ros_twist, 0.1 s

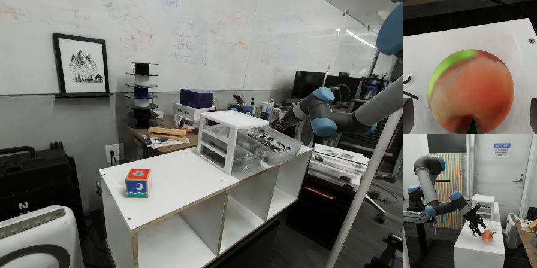R 753 -369 366, 67 -11 -73, -17 -98 -1, 85. Camera 250 544 654, 72 -60 -34, -61 -78 8

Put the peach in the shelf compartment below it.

twist: {linear: {x: 0.039, y: -0.003, z: -0.039}, angular: {x: 0.00, y: 0.00, z: 0.00}}
gripper: {position: 0.085}
